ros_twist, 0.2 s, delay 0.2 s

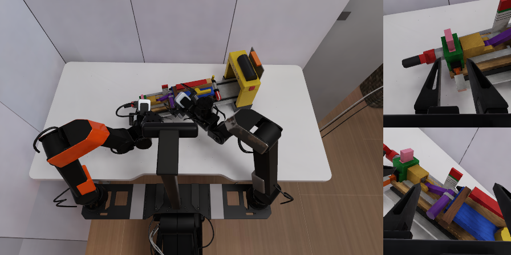R 350 11 149, 73 67 -13, 66 -66 35, 97. L 313 133 113, 92 13 -36, 7 -98 -18, 33. Camera -178 -37 896, 46 -2 -89, -1 -100 2

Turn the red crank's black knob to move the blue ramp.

right_twist: {linear: {x: -0.006, y: 0.007, z: -0.003}, angular: {x: 0.05, y: 0.00, z: -0.01}}
right_gripper: {position: 0.097}
left_twist: {linear: {x: -0.006, y: 0.043, z: 0.008}, angular: {x: 0.47, y: 0.27, z: -0.46}}
left_gripper: {position: 0.034}
